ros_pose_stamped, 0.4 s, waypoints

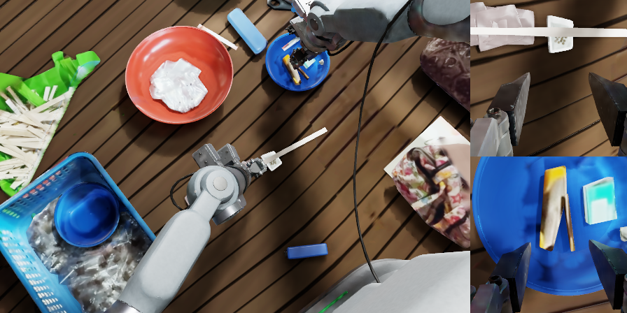R 543 -386 94, 12 -1 -99, -6 -100 0, 47. L 375 -97 135, 8 -44 -89, -8 -90 44, 45. Camera 216 79 1224, 19 -14 -97, -60 -80 0
right_pose: {position: {x: 0.5430, y: -0.3859, z: 0.0939}, orientation: {x: 0.998, y: -0.030, z: 0.059, w: 0.001}}
right_gripper: {position: 0.0470}
left_pose: {position: {x: 0.3747, y: -0.0973, z: 0.1348}, orientation: {x: 0.972, y: -0.028, z: 0.045, w: 0.227}}
left_gripper: {position: 0.0450}

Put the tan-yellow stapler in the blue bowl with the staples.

right_pose: {position: {x: 0.5409, y: -0.3849, z: 0.1108}, orientation: {x: 0.998, y: -0.030, z: 0.060, w: 0.001}}
right_gripper: {position: 0.0471}
left_pose: {position: {x: 0.3749, y: -0.0975, z: 0.1353}, orientation: {x: 0.972, y: -0.028, z: 0.046, w: 0.228}}
left_gripper: {position: 0.0451}
